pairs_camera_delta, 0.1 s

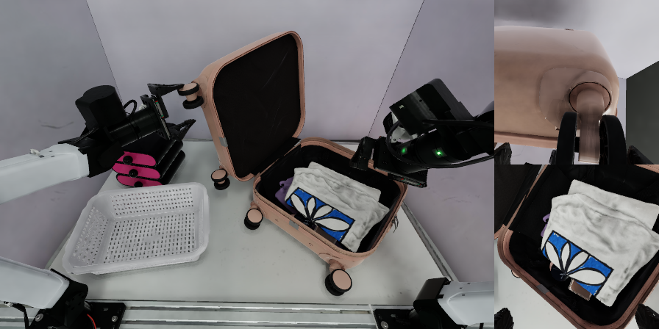R 285 9 534, -15 22 96, 95 29 8, 91. L -157 -152 600, 73 -49 47, -17 -80 -57, 88. Camera 670, 2 -75 -66

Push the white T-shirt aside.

R: position x=-36 y=+39 z=+41 rotation rx=-18.7 ry=+1.3 rz=+16.8 | L: position x=-37 y=+25 z=-34 rotation rx=+0.9 ry=+1.9 rz=+0.3 grip=+1
